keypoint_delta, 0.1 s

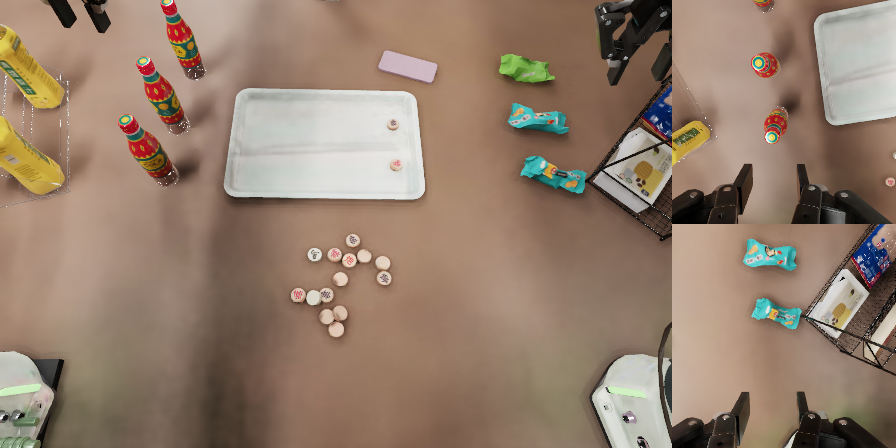R 375 348 365, 26 96 -7, 96 -26 -9, 42. L -308 345 434, -3 100 -6, 99 2 -17, 41. Camera 700, 2 91 41, 100 -2 0

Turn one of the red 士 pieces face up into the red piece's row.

R490521457491499508484508508 L529519463507500506498500507
